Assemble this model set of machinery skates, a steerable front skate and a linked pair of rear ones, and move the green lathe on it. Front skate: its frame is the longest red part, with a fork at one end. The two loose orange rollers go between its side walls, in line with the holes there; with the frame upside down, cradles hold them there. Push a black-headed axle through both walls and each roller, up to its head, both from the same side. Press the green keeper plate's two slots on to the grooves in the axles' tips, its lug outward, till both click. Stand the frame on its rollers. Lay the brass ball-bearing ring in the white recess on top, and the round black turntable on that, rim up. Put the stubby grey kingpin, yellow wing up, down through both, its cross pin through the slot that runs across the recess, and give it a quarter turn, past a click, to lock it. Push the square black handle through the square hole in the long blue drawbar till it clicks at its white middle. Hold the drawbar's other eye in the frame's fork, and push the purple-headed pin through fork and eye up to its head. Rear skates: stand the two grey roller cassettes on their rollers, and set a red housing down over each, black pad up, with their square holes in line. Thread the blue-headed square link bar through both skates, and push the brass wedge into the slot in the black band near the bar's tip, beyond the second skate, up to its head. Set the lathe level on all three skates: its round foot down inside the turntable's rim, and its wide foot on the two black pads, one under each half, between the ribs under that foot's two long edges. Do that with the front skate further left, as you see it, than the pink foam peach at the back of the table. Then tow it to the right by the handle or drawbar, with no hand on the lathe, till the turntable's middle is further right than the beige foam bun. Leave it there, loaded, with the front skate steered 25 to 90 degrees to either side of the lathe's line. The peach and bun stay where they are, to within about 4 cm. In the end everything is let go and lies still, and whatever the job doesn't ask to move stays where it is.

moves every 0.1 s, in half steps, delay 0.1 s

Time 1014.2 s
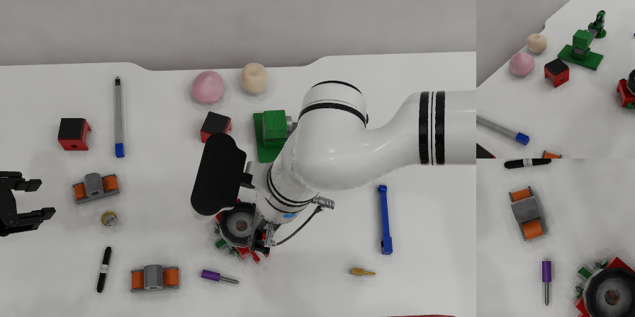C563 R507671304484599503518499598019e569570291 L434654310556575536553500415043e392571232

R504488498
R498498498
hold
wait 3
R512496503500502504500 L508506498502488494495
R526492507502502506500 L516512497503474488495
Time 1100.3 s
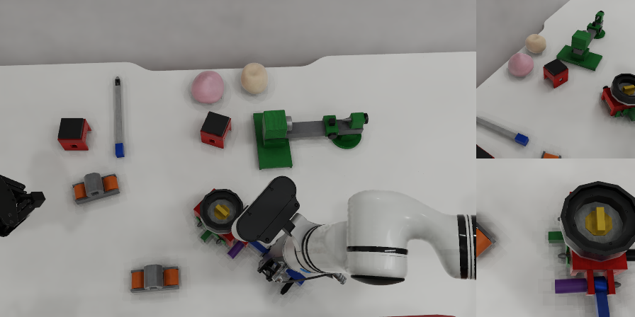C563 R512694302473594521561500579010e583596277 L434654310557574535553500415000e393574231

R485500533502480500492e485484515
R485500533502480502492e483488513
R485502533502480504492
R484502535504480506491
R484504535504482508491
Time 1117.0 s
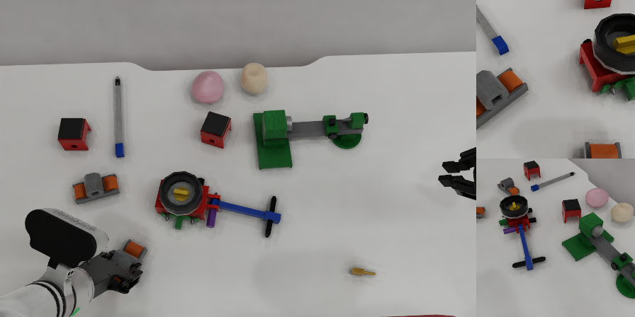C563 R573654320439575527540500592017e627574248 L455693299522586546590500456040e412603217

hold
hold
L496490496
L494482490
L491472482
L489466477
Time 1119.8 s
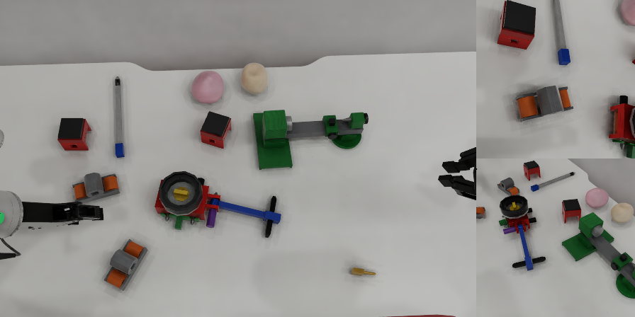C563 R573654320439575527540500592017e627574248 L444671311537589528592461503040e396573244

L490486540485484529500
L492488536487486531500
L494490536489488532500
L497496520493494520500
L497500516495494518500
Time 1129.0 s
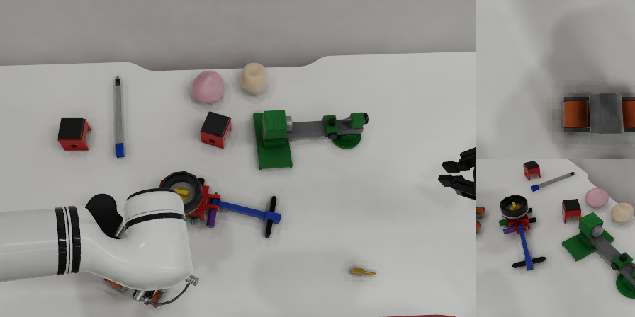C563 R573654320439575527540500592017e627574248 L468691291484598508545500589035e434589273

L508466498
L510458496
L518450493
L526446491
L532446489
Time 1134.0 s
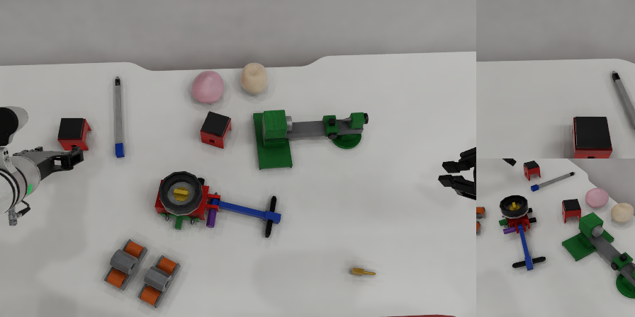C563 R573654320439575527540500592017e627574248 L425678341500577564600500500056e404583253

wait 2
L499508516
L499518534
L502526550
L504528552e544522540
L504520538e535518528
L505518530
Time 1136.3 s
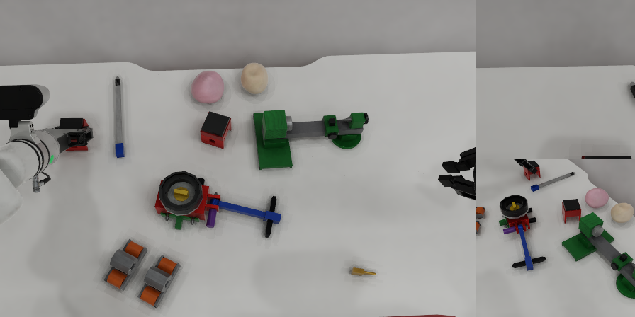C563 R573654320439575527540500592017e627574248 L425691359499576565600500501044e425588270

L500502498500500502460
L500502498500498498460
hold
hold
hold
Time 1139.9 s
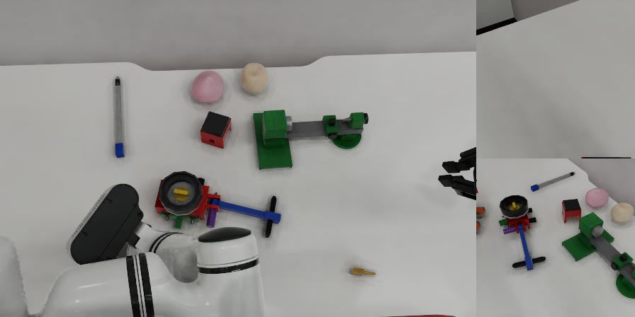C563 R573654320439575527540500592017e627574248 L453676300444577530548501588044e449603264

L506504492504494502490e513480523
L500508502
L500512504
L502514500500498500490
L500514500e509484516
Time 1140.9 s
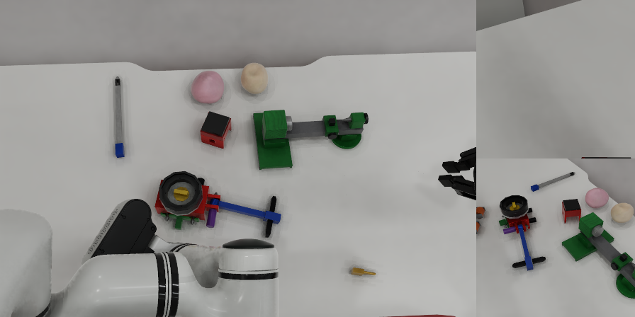C563 R573654320439575527540500592017e627574248 L454679298442576528545501589044e454600268

L498498504
hold
hold
hold
L498506502
L498512502
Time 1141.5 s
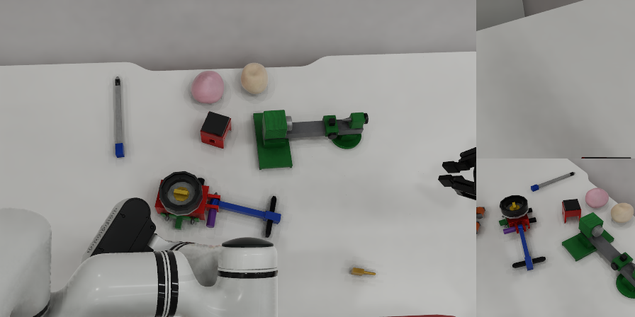C563 R573654320439575527540500592017e627574248 L454679298442576529545501589044e454600268

L500516500
L502516498
L500520498
L500520498e508498502
L500516498e508494504
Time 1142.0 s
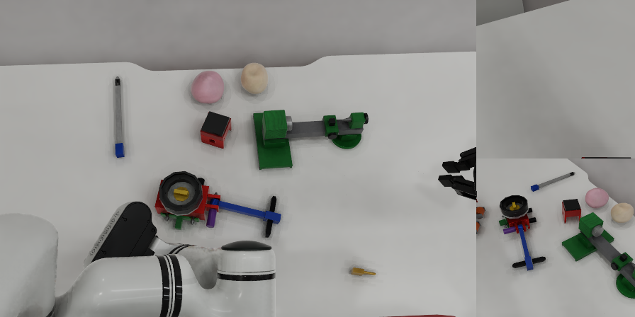C563 R573654320439575527540500592017e627574248 L454684298442576528544501590044e455600268

L502512502
L502514502
L502514500
L502512500
L500512498
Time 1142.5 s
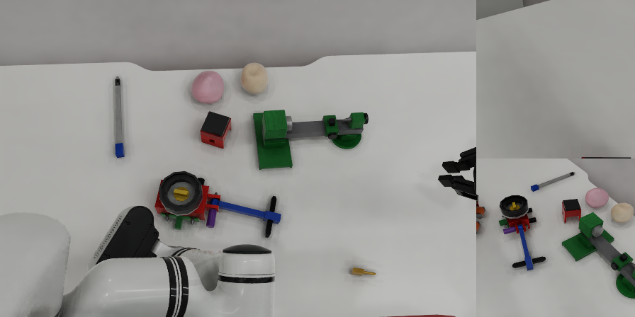C563 R573654320439575527540500592017e627574248 L454687299442576529545501589044e456600268

L500508498
L500504498
hold
hold
L500500500502500500514
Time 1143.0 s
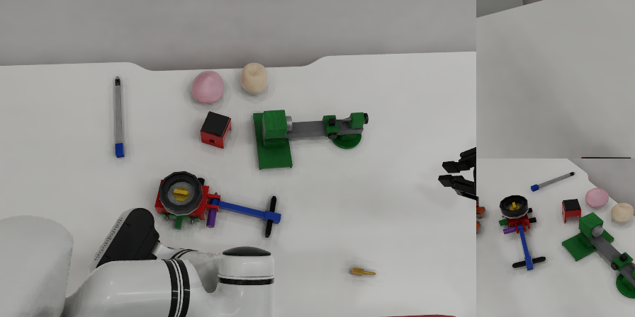C563 R573654320439575527540500592017e627574248 L454688299442576529545500589044e456601267

L500500498500500500508
L500502498500500500507
hold
hold
hold
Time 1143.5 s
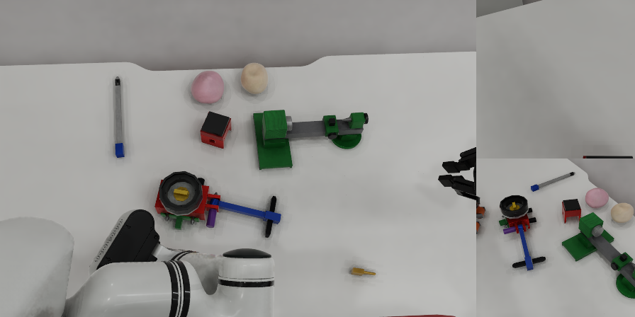C563 R573654320439575527540500592017e627574248 L454688298442576529545500589052e457601267

L506490498
L514482495
L522474491
L529472487
L541470482
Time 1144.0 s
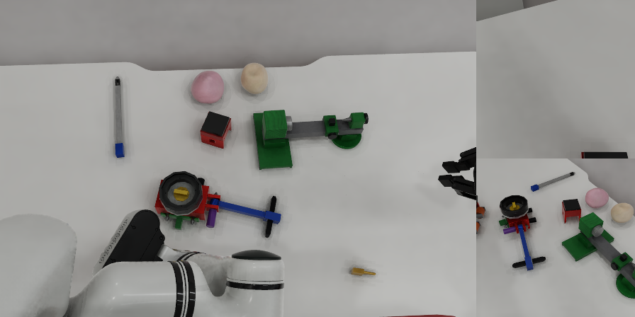C563 R573654320439575527540500592017e627574248 L457684297442576529545500590052e458600268

L549468476
L543476480e534484509
L527486487e525480513
L516490497
L514492497
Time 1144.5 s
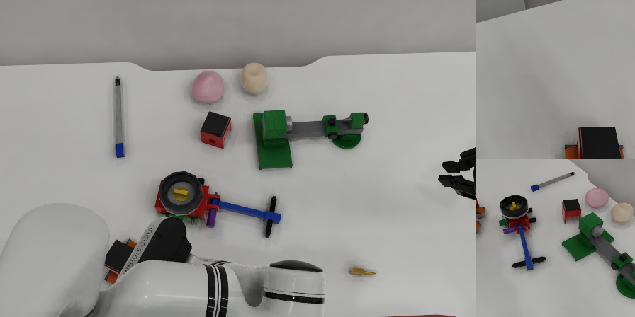C563 R573654320439575527540500592017e627574248 L465679293442576529544500590052e465598269

L514492495
L512492495
L512492497
L508496498
L506498500
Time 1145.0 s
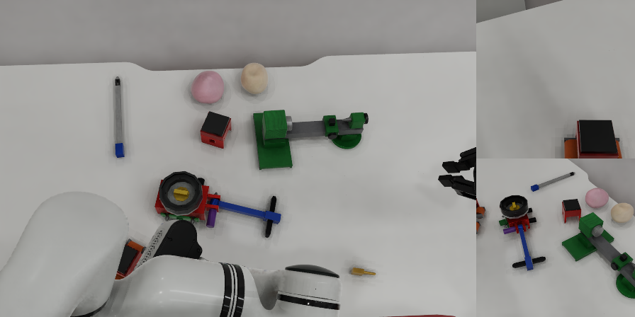C563 R573654320439575527540500592017e627574248 L468677291442576529544500590052e468595270

hold
hold
hold
hold
L504500510490508490505
L507500520481514479505
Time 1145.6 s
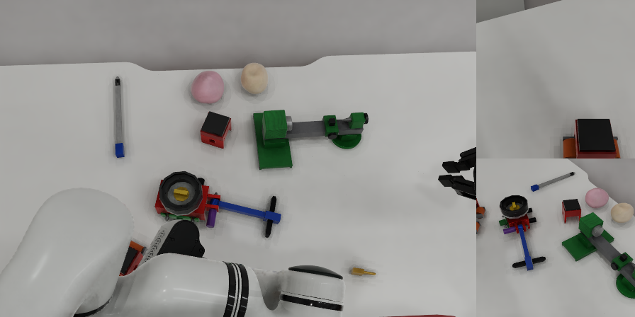C563 R573654320439575527540500592017e627574248 L469677291443577529546501589053e467593272

L505498532481518475500
L507498532481520473500
L509498530481522473500
L508496534483524473500
L508498534487526475500
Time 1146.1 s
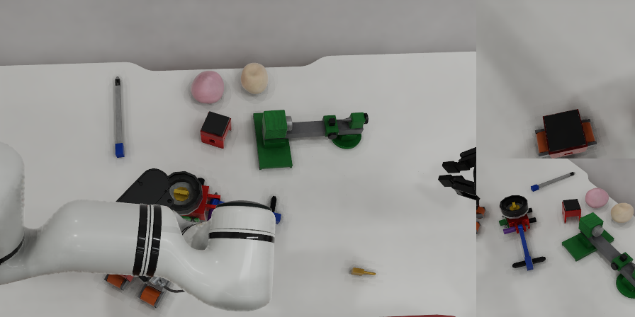C563 R573654320439575527540500592017e627574248 L471677298467592523564504577056e449586278

L508496536489526475500
L508496536491526476500
L508496540495528476500
L508498540497530478500
L510496540499530478500
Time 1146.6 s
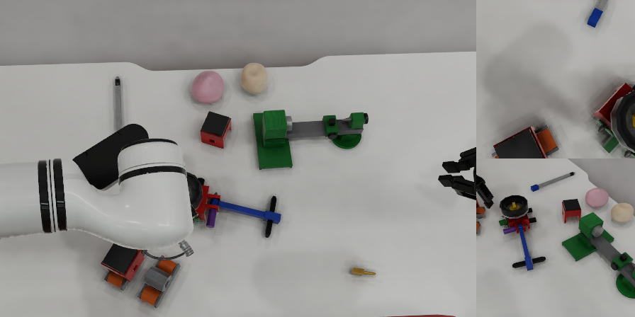C563 R573654320439575527540500592017e627574248 L474677307492598520583495556056e433580278

L510496544505530480500
L508496546509530482500
L508496544511532486500
L508494546515532489500
L510496546518532493500
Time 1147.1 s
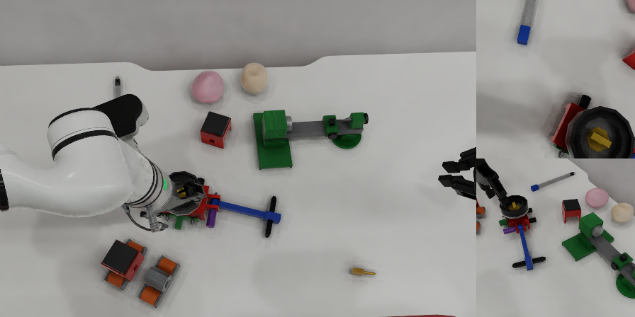C563 R573654320439575527540500592017e627574248 L478676318514596524594480527056e423577275

L508498544520530497500
L508498544524530501500
L508496544526528503500
L508498540528526505500
L508500538528526509500
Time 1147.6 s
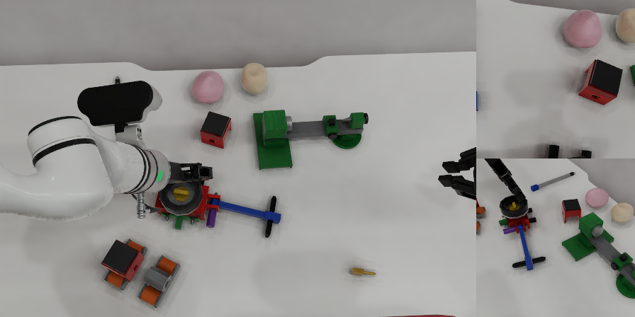C563 R573654320439575527540500592017e627574248 L481675330523589539597477495056e421578273

L510502534527526513500
L512500537529522513500
L507502518518512509500e505528486
L505506512514510509500
L505504520518510511500
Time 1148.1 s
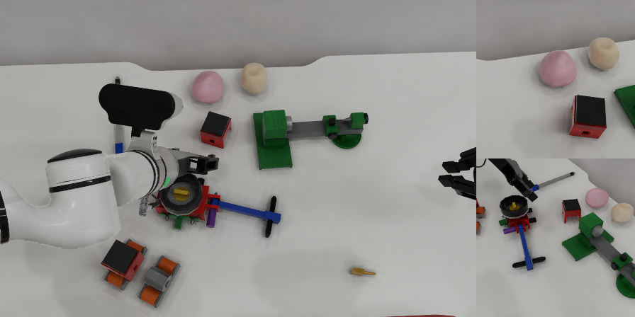C563 R573654320439575527540500592017e627574248 L483675338523582553596490474056e422584271

L505504520518510511500
L502504510510506506500
L500508506504502504500
L500510508
L504512508502502502500
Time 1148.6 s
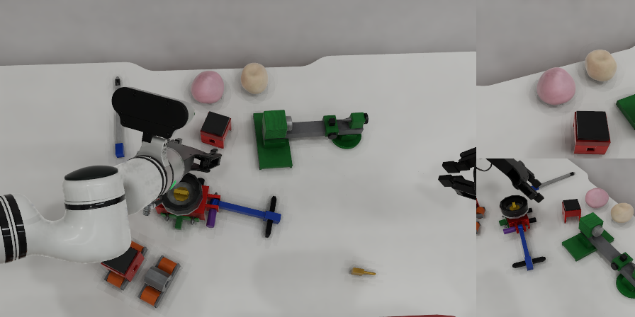C563 R573654320439575527540500592017e627574248 L484676342521578560595499468056e424588269

L503510512e508518492
L504510508504502502500e508518492
L502506504
hold
hold
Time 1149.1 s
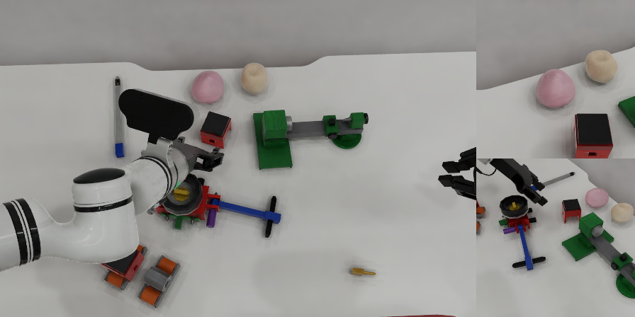C563 R573654320439575527540500592017e627574248 L484678343520577561594501467056e427591269

hold
L505508516
L511518532
L516526547
L518528549
L514518535
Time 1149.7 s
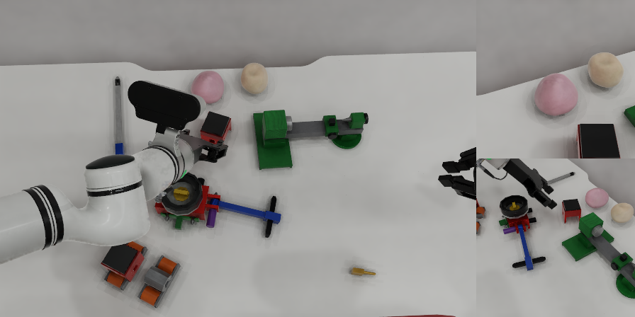C563 R573654320439575527540500592017e627574248 L486683351520577561594501467056e434591271

L513518527
L511522525
L509520522
L507512514
L506510510
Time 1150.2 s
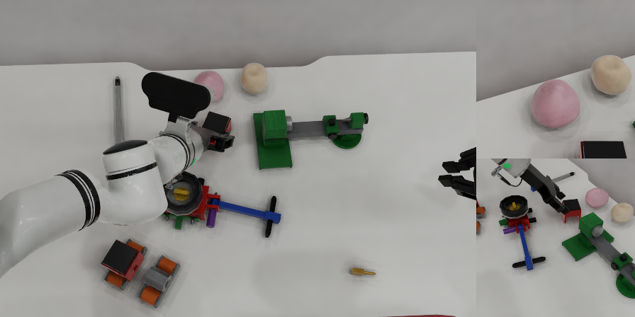C563 R573654320439575527540500592017e627574248 L489687357520577561594501467056e443592274

L504510510
L506510510
L504508508
L506508506
L504510508
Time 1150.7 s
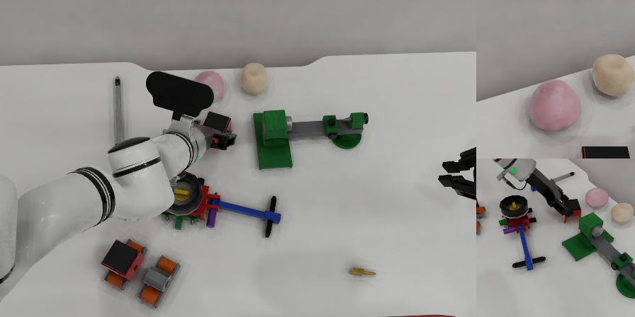C563 R573654320439575527540500592017e627574248 L489690359520577561594501467056e449592274

L504508508
L502502506500498498490
L502500502500498498490
L502500500500500500460
L502500500500500500460
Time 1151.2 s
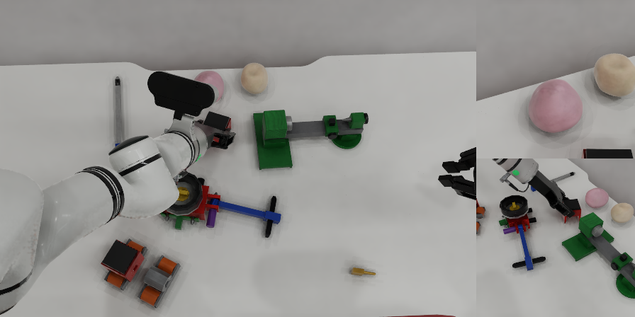C563 R573654320439575527540500592017e627574248 L490691360520577561595501467046e452593274

L500498500500500500460
L500498500500500500460
L500498500500500500460
hold
hold
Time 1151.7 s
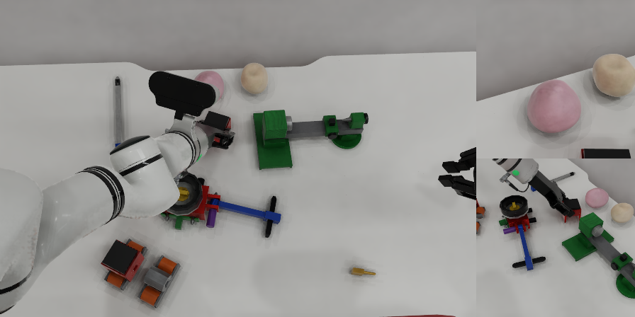C563 R573654320439575527540500592017e627574248 L490691360520577561594501467044e451593274

hold
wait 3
L500484500
L500468500
L496442500506500494490
L490426496512498491490
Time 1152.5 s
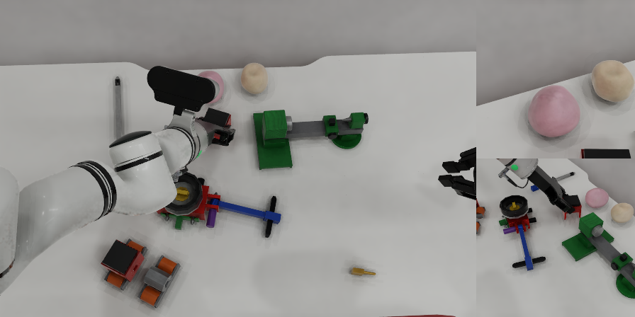C563 R573654320439575527540500592017e627574248 L490686360521576561595500468044e446591274

L478408489517496489490
L473398481515494487490
L459424470510494490490e415518440
L448454462508494494490e431530429
L442476453504490492490
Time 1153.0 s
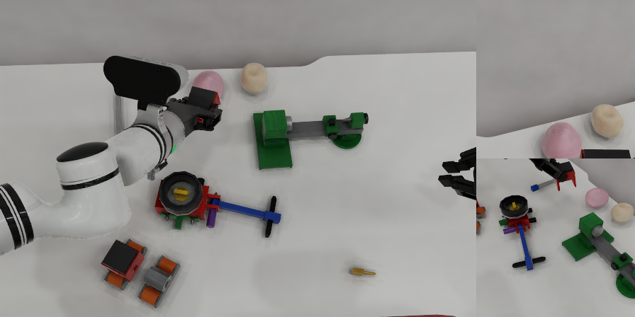C563 R573654320439575527540500592017e627574248 L484665355525566571596495471044e424592266

L442486453502492496490
L442496453500494498490
L440500453498494498490e465524422
L461500470e485528437
L463504466496492496490
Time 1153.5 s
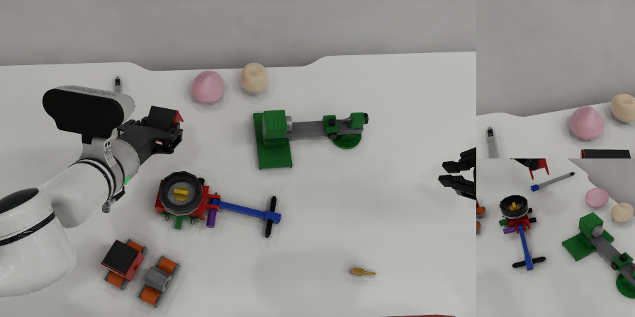C563 R573654320439575527540500592017e627574248 L470663344522565573597493476044e413596250

L458504458496492500490
L440506453494490504490
L461504470496494502490e494514454
L471524477494494504490e514528457
L471546471490490504490
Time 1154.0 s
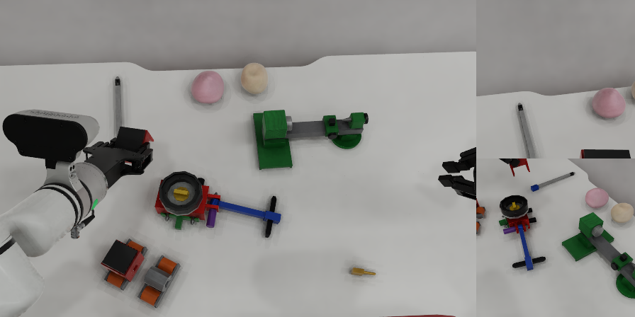C563 R573654320439575527540500592017e627574248 L459664336517567572598494482044e409598238

L465556466490490506490
L479534481494494504490e517522475
L493536488492496504490e529528483
L496536494492494504490
L494540490492492504490
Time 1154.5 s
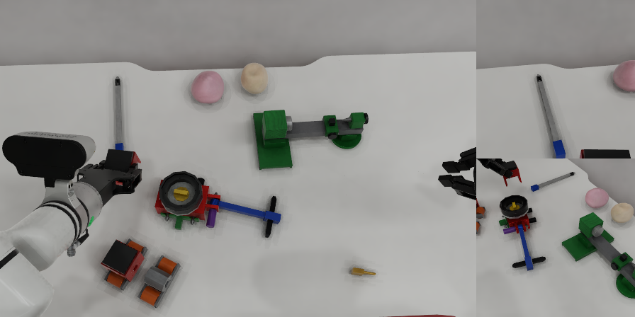C563 R573654320439575527540500592017e627574248 L453676331509574567599498489044e415605233

L496530494494496504490
L500524496496498504490
L502520498e524518493
L506518498e525518489
L502518498
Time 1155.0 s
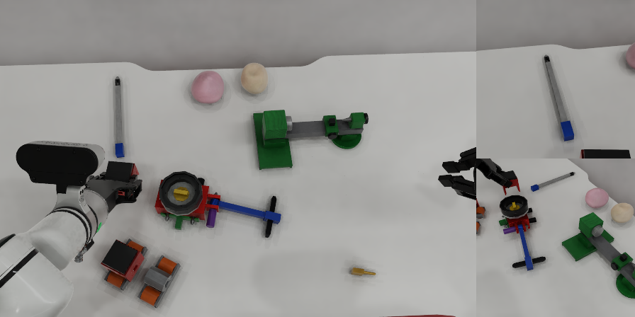C563 R573654320439575527540500592017e627574248 L452681330505576565600501492044e419608233

L502516500498498500490
L502516500
L504510502
L502506500e512508493
L504502500e512508493
